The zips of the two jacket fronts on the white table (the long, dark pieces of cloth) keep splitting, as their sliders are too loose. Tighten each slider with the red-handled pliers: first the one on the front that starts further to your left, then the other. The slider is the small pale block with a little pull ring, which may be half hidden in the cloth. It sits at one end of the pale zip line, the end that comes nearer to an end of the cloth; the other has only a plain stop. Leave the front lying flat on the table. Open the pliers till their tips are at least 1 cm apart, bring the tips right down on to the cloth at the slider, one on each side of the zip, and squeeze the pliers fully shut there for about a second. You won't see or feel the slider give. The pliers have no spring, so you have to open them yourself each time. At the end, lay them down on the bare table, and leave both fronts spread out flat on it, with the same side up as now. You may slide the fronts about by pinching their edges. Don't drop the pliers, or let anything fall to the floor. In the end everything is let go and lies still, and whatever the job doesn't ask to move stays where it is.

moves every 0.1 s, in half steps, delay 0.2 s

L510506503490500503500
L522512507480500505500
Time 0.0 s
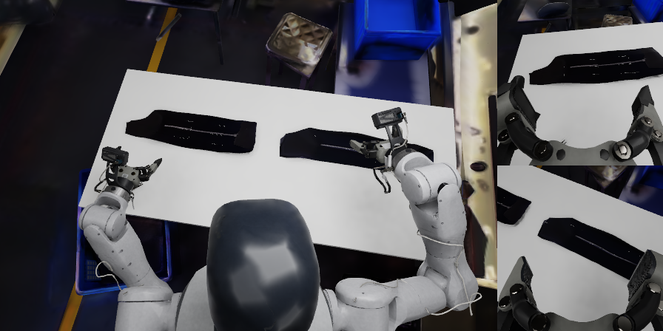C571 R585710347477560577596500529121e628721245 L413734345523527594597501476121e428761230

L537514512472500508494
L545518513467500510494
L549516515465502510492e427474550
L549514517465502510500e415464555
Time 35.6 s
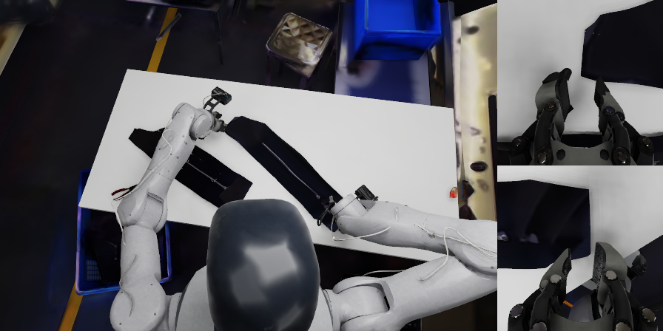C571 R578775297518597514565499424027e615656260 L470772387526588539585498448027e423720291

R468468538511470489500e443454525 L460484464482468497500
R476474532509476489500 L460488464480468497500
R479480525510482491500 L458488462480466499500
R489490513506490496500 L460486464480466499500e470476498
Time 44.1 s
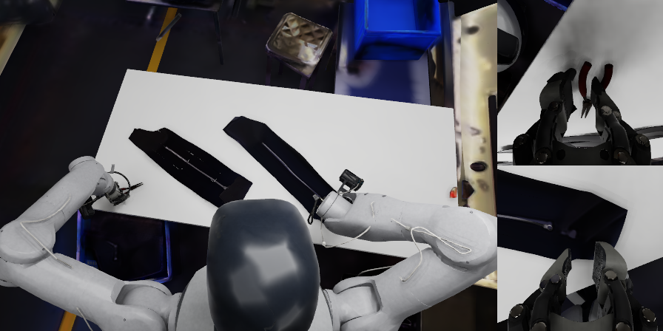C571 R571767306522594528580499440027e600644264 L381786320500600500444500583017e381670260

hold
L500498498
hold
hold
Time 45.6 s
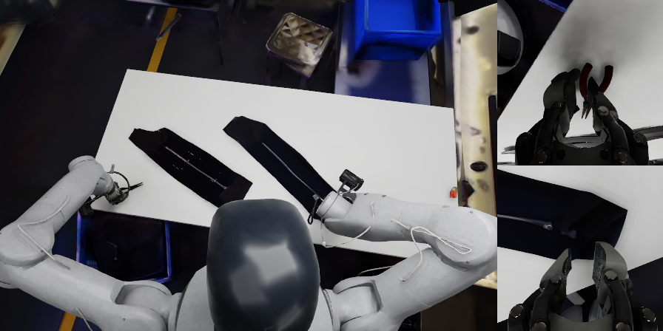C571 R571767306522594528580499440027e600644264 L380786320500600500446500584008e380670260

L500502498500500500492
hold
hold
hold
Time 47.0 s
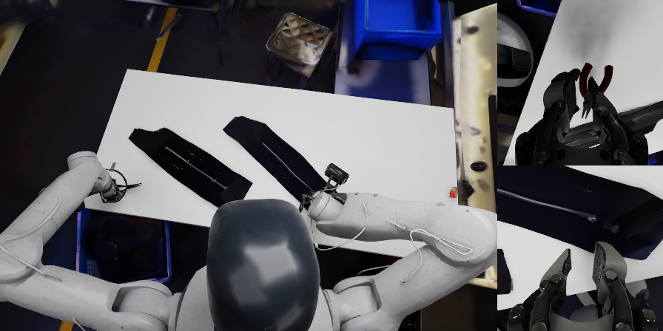C571 R553762314506590543584518449027e598645267 L382773320492600502467495594008e378667253

R433484522513488513500 L521476513507530516492
R433484526515488513500 L521476513509532515492e512472501
R431484526515488511500 L523476513509532515492e514468503
R433484524515490511500 L519476511507530516492
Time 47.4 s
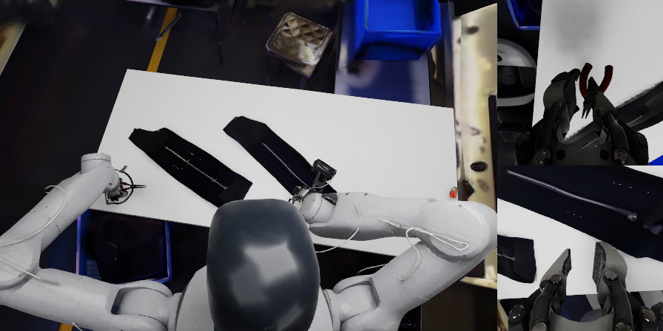C571 R540759319494585552585531458027e596646271 L386770322483598510489488599008e379664251

R431484524515490513500 L521478513507530516492
R433486524515488513500 L521478511507530516492
R433486524515488513500 L521478511507530516492e516470505
R431488520513490513500 L519480511507530516492e520466507
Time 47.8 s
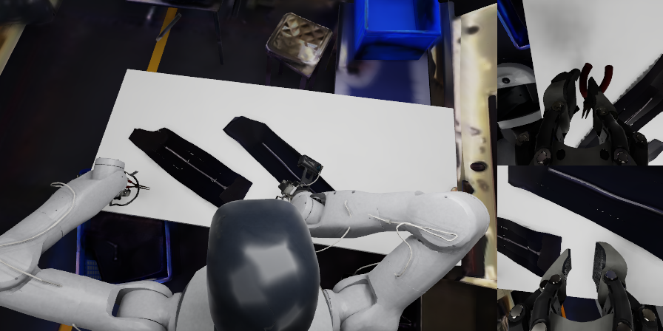C571 R528756324484579559585542467027e592647275 L389766323475595518509484598008e380660251

R429488518513490511500 L517480511505530516492
R429490516515488511500 L519482511505530516492
R427492514515488513500 L521480511507530516492
R428498508513490511500 L521482509507530514492e520472503
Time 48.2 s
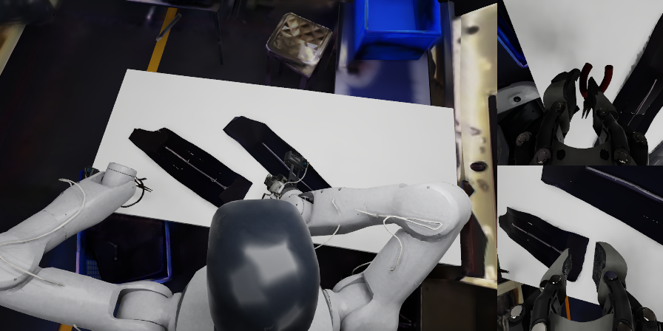C571 R512752329471569566582554480027e586650281 L393763326469591529535483592008e384655252

R426498506513490511500 L521484511507530514492e524468507
R424500505513488511500 L517484509507530518492
R426502502513490511500 L519486509505530516492
R426504498513490511500 L519486509505530516492
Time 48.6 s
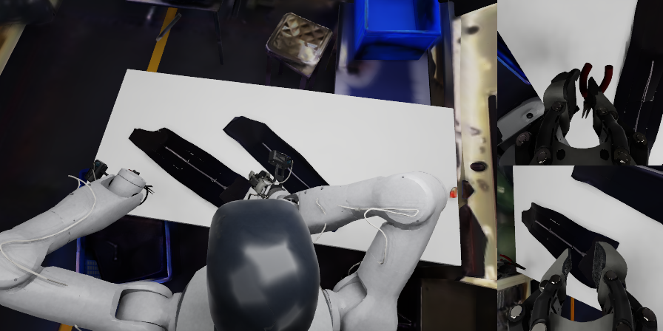C571 R500751331462561570578561489027e579654287 L396760327468587538553483583008e386651252

R424506495511490511500 L519486511507530516492
R424508495511490511500 L521488509507530514492
R424506497513490511500 L519490509505530514492
R426508494513490511500 L519490511505530516492
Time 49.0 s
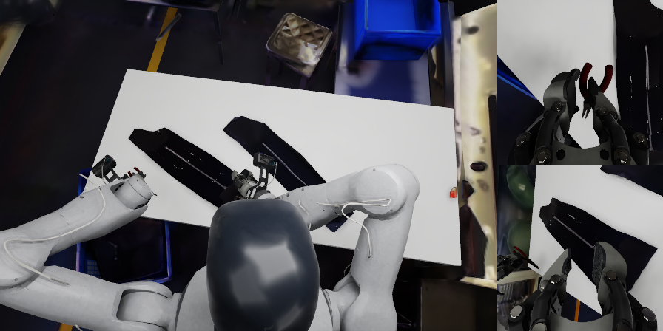C571 R484751332452549572572569502027e568660293 L400758329468581550573487567008e389648253

R424506495511490511500 L519490511507530516492
R424506495511490511500 L519492509507530514492
R424504495513490511500 L516494507505530514492
R426508494513490511500e455550513 L519492509505530516492
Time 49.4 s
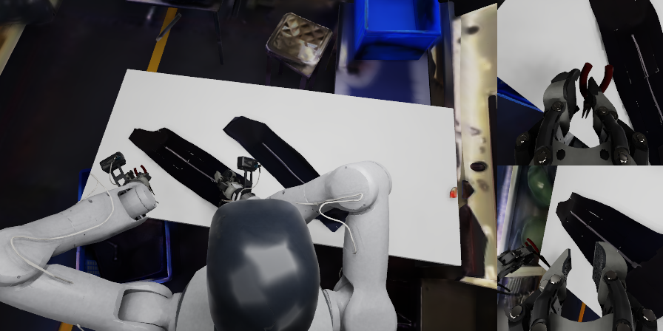C571 R469751332443538573566574513027e558667296 L404756331472575560587494549008e391646254

R426508494513490511500e459552512 L519492509505530516492
R428508496511492511500 L519492509505530516492
R426506494511492511500 L516494507505528516492
R424504495513490511500 L518494507505530516492
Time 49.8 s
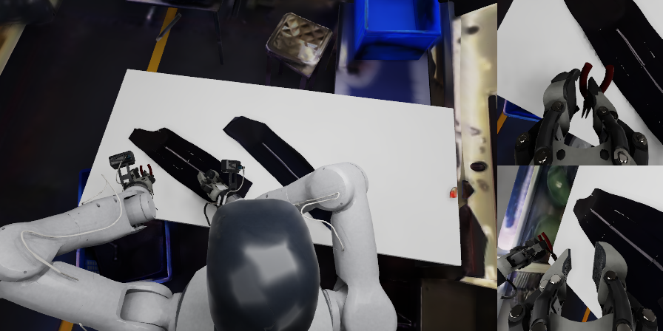C571 R454752331436527572559577524027e548676298 L408755333478571567596502529008e395643256

R430506494511490511500 L516494507505528514492
R456506497506494508500e482540501 L508496506502518508492
R466506496506496506500e488538503 L508496504502514506492
R468504500504498506500 L508496506502514508492
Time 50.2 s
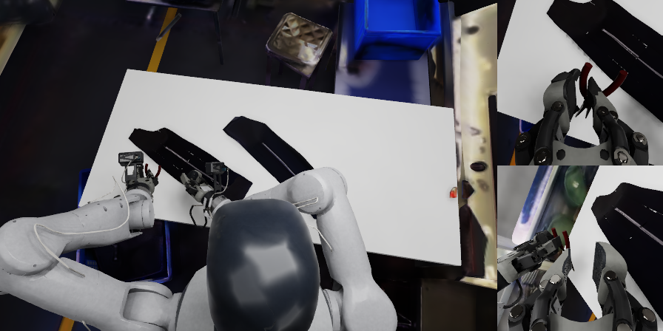C571 R441752330430517569552579533027e540683298 L411754334485567573599510511008e398641258

R466502500504498506500 L508496506504514508492
R470502498504496504500 L506496506502512506492
R478502495504496504500 L506498504502508504492
R484502497 L504496506502506504492
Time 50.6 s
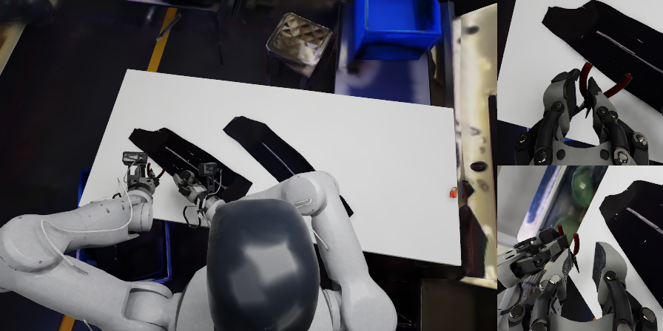C571 R435752331428512568548579537027e538688298 L413754334489565575599514502008e400640259

R486502499502498502500 L502496504502506504492
R486502499 L502496504502506504492
R488502499502498502500 L504496504502506502492
R488502499e498518500 L504498504500506502492
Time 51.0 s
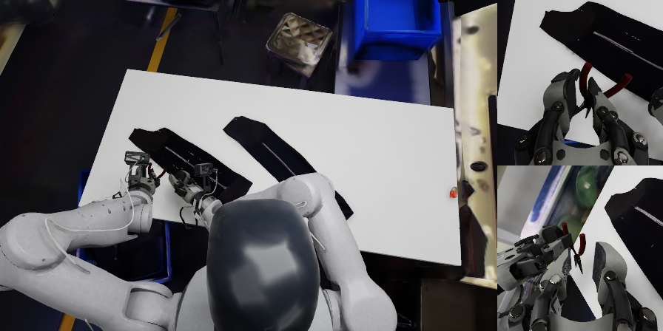C571 R432752331427509568546580539027e535690297 L413753335490564576599517498008e401640259

R488502499502498502500e498518500 L502496504500504502492
R494502500 L502496504
L500496504
L500496504
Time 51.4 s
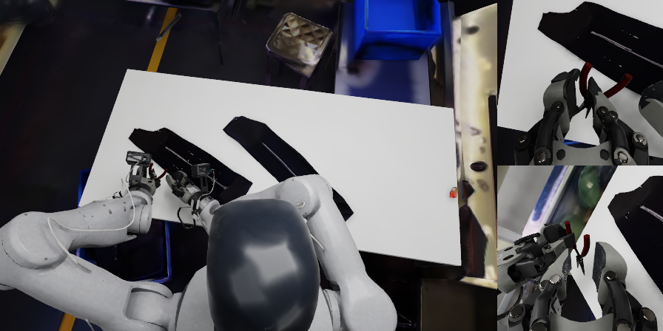C571 R430752330426508567545580541027e535692297 L414753335492565576598518495008e402639259

L500496504
L500496504
L500496504
hold
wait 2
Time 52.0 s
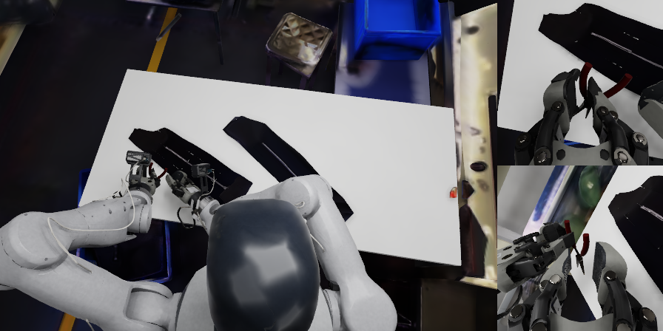C571 R430752330426508567545580541027e534693297 L414753335492564576598518495008e402639259

hold
R490502509
R483504515
R483504515500502502500
R490504509
R492504506
R492504508
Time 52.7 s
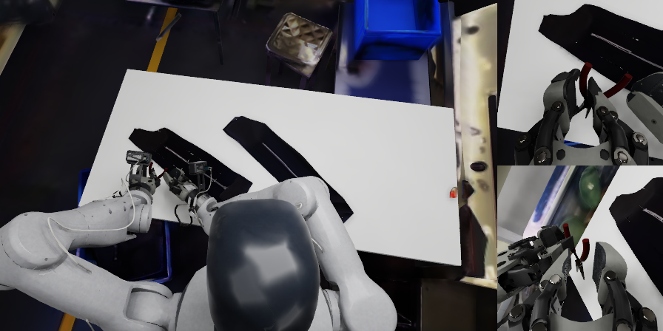C571 R427753333426507567544580541027e533694296 L414753335492564576598518495008e402639259

R490504509
R490504507
R490504507498502500500
R492504508
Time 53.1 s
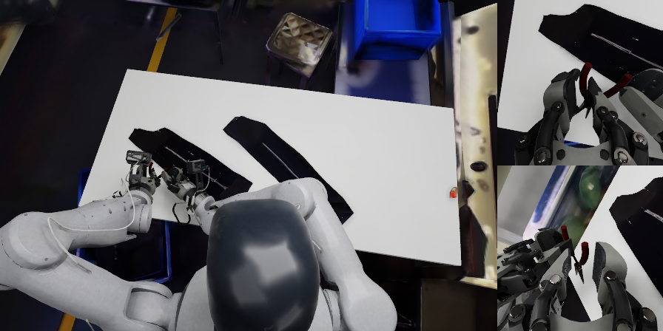C571 R426753334426507567544580541027e532696296 L414753335492564576598518495008e402639259

R494502506
R496500502500500500473
R498500500500500500473
R500500500500500500483
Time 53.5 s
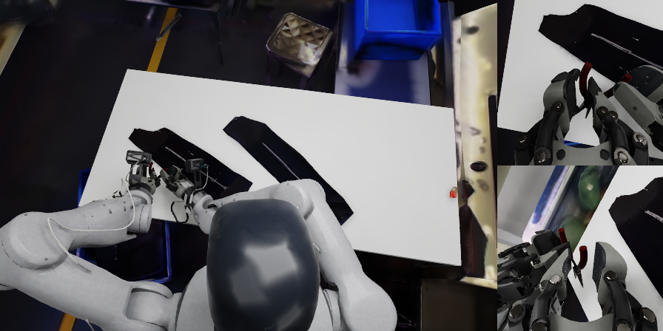C571 R425754335427507568545580540017e531697295 L414753335492564576598518495008e402639259

R500498498498500500491
R500498498498500500491
R500500498500500500491
R498500500
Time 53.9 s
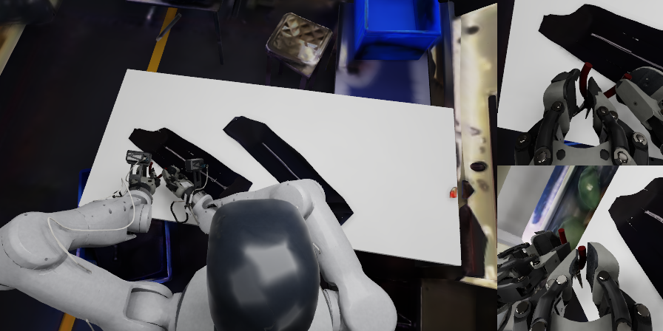C571 R425754335427507568545580539009e531697295 L414753335492564576598518495008e402639259

R498500500
R500500498
R500500498
L500500500500500500514
L500500500500500500514
L500500500500500500512
hold
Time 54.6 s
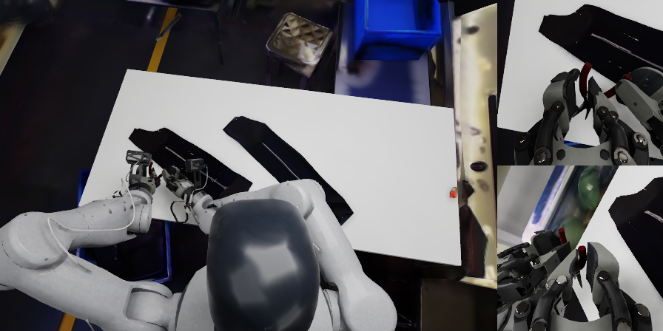C571 R425754335427507568545580540009e531697295 L414753336492564576598518495014e402639259

hold
hold
hold
R498498502502494494491 L498504498497504488500
R496500504505486486491 L496508496494506474500
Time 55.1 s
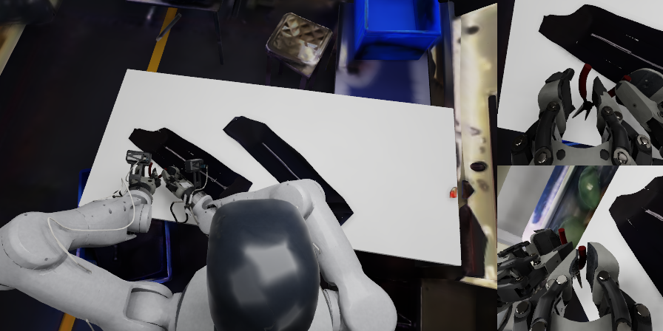C571 R425754335427507568545580540009e531696295 L414753336492564576598518495021e401639258

R496498508507484482491 L484508497494502470500
R499498512509484481491 L484508497496502472500
R496498508509484483491 L486508497498504472500
R497498510507484484491 L486510497498504470500
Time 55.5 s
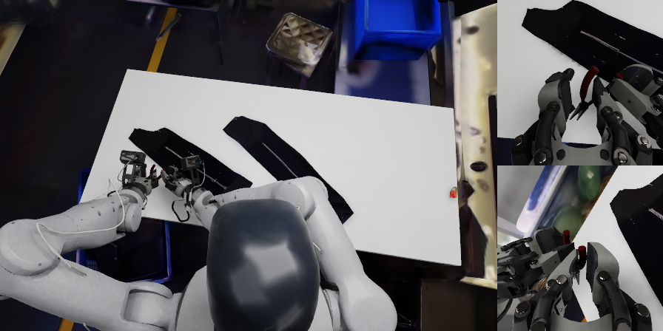C571 R423755335421513560548575546009e532693296 L415754335507567574600500491021e398640255

R495498512507484484491e514486505 L484510499498504470500
R497496514509484483491e516490507 L484510499500506470500
R497496514507486484491 L486510499502506470500
R495494512507486484491 L486514497502506470500
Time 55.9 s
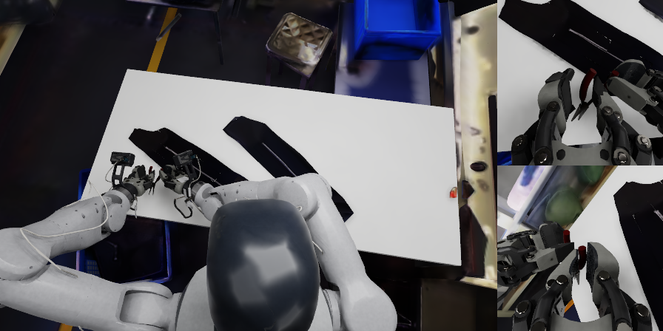C571 R421755335416520550550566556009e533688296 L414756335525564573596478485021e392645252

R493494512507484484491 L488514497502506472500
R493496510507484484491 L488514497502506472500
R493496510509484483491e508496504 L490514497504506472500
R490496509509484483491e508500504 L488514497506506472500
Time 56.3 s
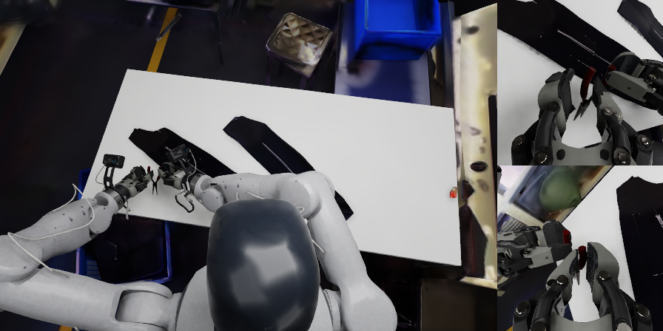C571 R420755336413529540550557566009e534685296 L413757334545553572587456478021e383654249

R497496510504494492491 L492510498505504482478
R500496508 L492506500502500496478
R500496504 L498502500500500500487
R500496502 L498502500498500500491
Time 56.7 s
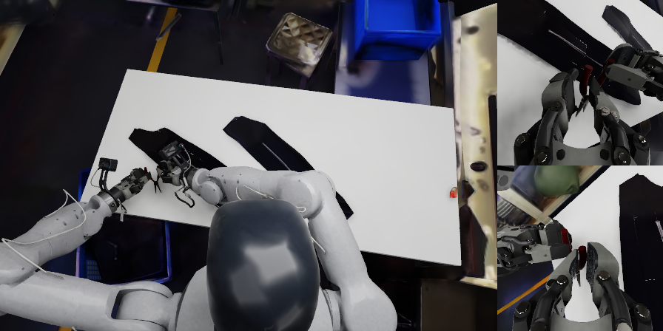C571 R419756336413535536549550571009e535684296 L412759334554544572580446474009e379662248

L498502500498500500491
L498502500500498500491
L498504498
L498504498
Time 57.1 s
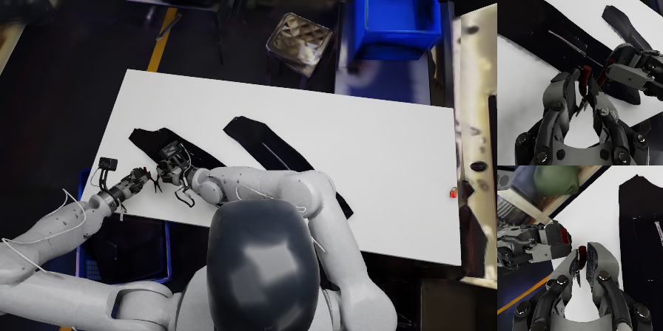C571 R419755337413535536549550571009e535684296 L412758334554544572580446474009e379662248

hold
hold
R510498503500494500491 L512502501500498502491
R522498507500490498491 L526500504500494502491
R541498514502484498491 L547498509500490502491
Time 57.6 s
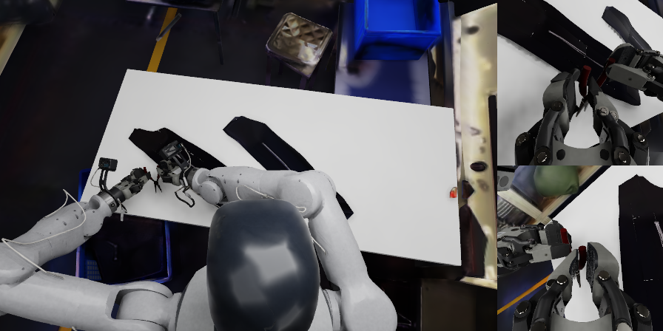C571 R420756336413535534549550572009e536684296 L412759334553545572580446475009e379662248

R553498517504480496491 L561498512500488504491
R561500520502480496491e553498517 L569498512500484502491
R561500520502482498491e555504515 L569498512502484500491
R563500522500482500491 L571498510502484498491
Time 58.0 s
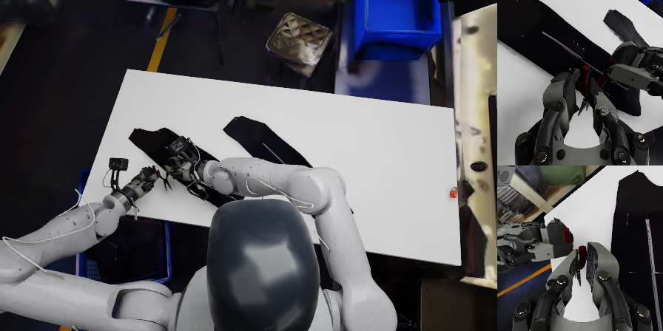C571 R428755339410537525541548578009e541682298 L421759336545546576584448482009e379662249

R563502522500482500492 L571500510502482498491
R563502522500482500492 L571498510502482496491
R563504520500482500492 L573500508500482496491
R563504520500484500492 L573500508500482496491
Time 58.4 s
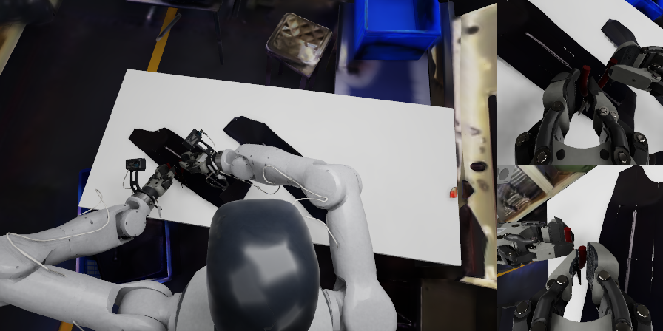C571 R441755342408537510528547584009e551683300 L435759339533545583586449494009e379666255

R563506520502484500492 L575502508500484498491
R563506520502482500492 L575502508502486498491
R559506518500484500492 L570502506502486498491
R539506514500492498492 L550502503500492498491
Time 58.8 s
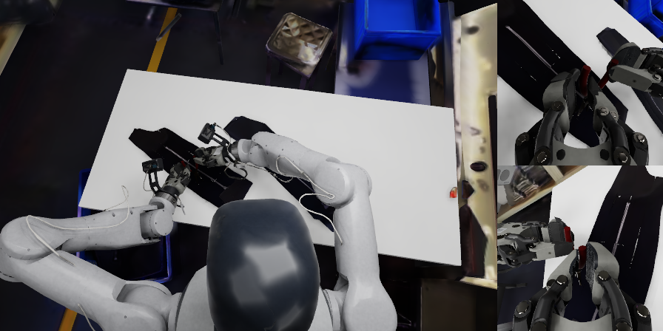C571 R452755345407537500518546587009e556684301 L446759341522545587586449505009e382671264

R533506512500494498492 L542502501500494498491e520524533
R531502512502492500492 L540498502502494498491e520526531
R531502512500492500492 L540500502500494498491
R525504513500496500492e518522503 L534500502500496498491
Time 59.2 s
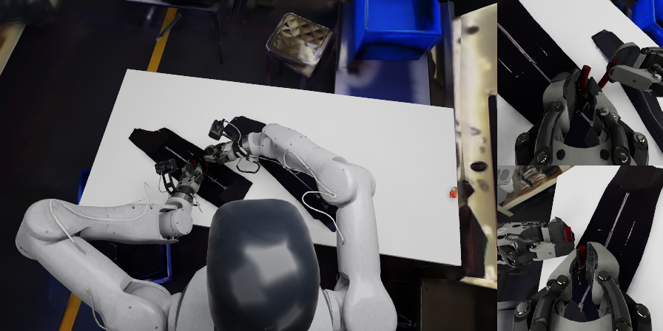C571 R460756346408537491511546588009e559687302 L454760342515544589585449511009e388676274

R519502511500498500492e518520503 L528498502500496498491
R515500511500500502492 L522498501
R513500509500498502492 L520496501502498498491
R513502509 L520498499
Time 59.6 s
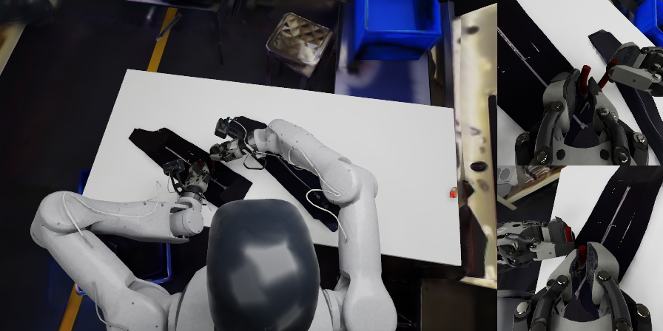C571 R464756347408537487506546588009e562690302 L459760343511544589584449515009e392679279

R513502509500498500492 L520498499500498498491
R513502509 L520498499
R509502510e512512501 L518498501500498498491
R504502508e512512501 L512498499
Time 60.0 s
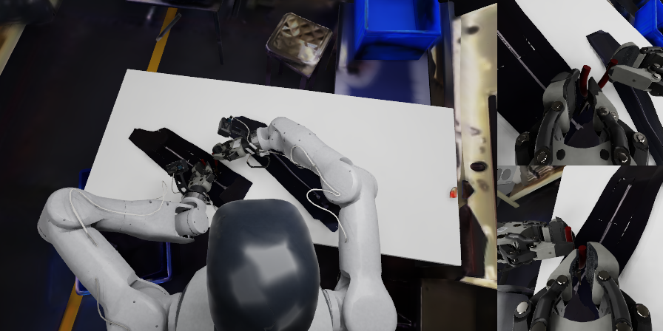C571 R467756347408537484503547588009e563691302 L461760343509544589584448517009e395680282

R502500508 L508496500e498510500
R500500506 L508496498e496508498
R500500506 L508498498
R500500506 L508498498
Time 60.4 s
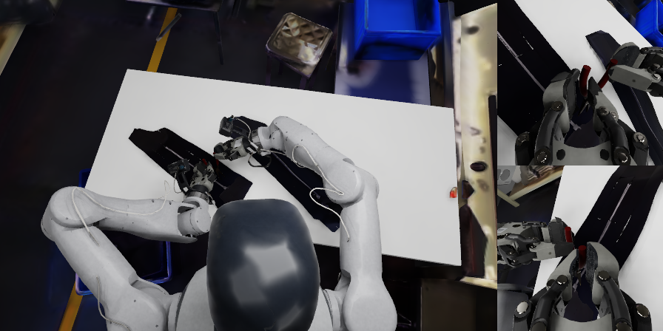C571 R467756348408537484504546588009e564692302 L462760343508544589584448518009e395681283

R500500506 L508496498
R500500506 L508496498
R500500506 L508496498
R500504502 L508500496
R502506500 L508502492
R504508498 L509504487
R504510496 L509506487502502496491
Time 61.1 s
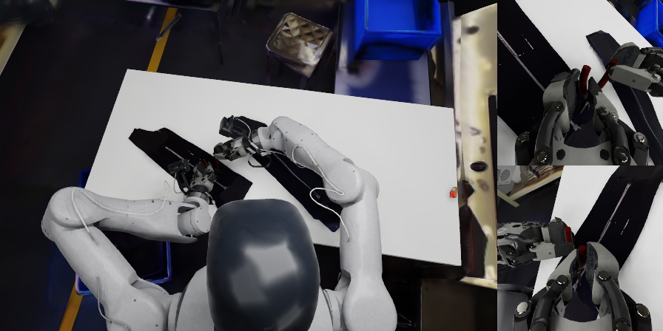C571 R467756347408537485504546589009e564693302 L462761343508544589584448518009e395682283

R504510496 L509506487
R504508498 L509506487
R504508498 L509504487
R504510496e514510499 L509506487
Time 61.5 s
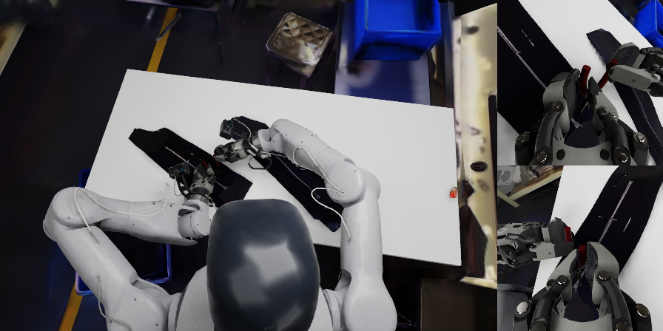C571 R467758346408537485504546588009e565693302 L462762341508543590583448517009e395684283

R506510496500502502492e516510499 L511506487500500498491e496524498
R506508498 L509504489e494524498
R504508498 L509504487
R504510496498502500492 L509506487502500496491
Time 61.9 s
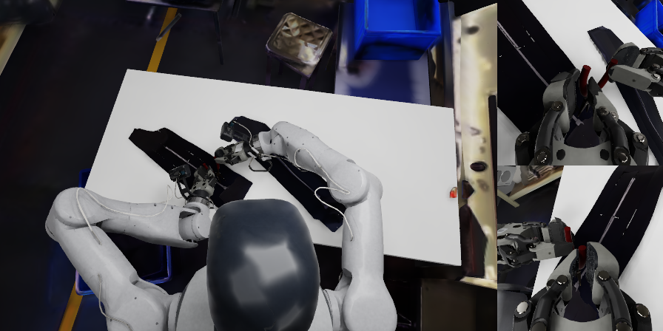C571 R468759345408536485503546589009e567694302 L463763340508543590583448518009e395686283

R504510496 L509508485
R504510498 L509506489
R504508498 L507504490
R504510496 L509506487e494518494
